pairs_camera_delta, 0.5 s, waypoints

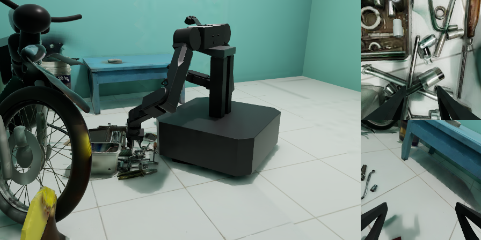R -108 -296 2394, -79 17 60, 42 -57 71, 99. L -261 139 1892, -4 77 64, 99 -4 11, 44. Base. Camera 879, 0 -94 -34

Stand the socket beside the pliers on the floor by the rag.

R: position x=+0 y=+0 z=+0 | L: position x=+34 y=+61 z=-129 rotation rx=-1.1 ry=+0.5 rz=+0.9 grip=+1 | base forward=+0 left=+0 turn_left=+0.0
